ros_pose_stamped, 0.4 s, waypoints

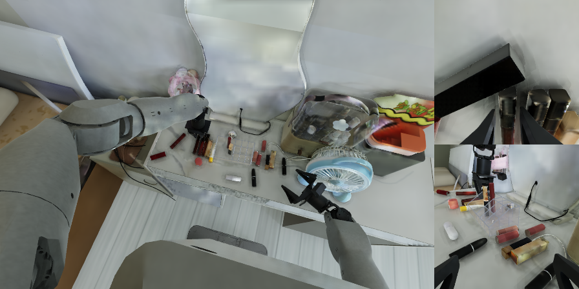R 429 -158 95, 49 87 -6, 87 -49 0, 89. L 548 270 19, -18 -1 -98, 4 -100 1, 23. Base. Head 15 66. Camera 142 72 931, 39 10 -92, 26 -96 0
right_pose: {position: {x: 0.4294, y: -0.1575, z: 0.0947}, orientation: {x: -0.627, y: -0.368, z: -0.593, w: 0.345}}
right_gripper: {position: 0.0888}
left_pose: {position: {x: 0.5484, y: 0.2704, z: 0.0187}, orientation: {x: 0.996, y: 0.021, z: -0.088, w: 0.005}}
left_gripper: {position: 0.0235}
base: {forward: 0.0000, left: 0.0000, turn_left: 0.000}
head: {pan: 0.266, tilt: 1.153}

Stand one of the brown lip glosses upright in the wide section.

right_pose: {position: {x: 0.4285, y: -0.1566, z: 0.0965}, orientation: {x: -0.628, y: -0.368, z: -0.593, w: 0.344}}
right_gripper: {position: 0.0891}
left_pose: {position: {x: 0.5484, y: 0.2692, z: 0.0179}, orientation: {x: 0.996, y: 0.020, z: -0.088, w: 0.005}}
left_gripper: {position: 0.0091}
base: {forward: -0.0001, left: 0.0000, turn_left: 0.000}
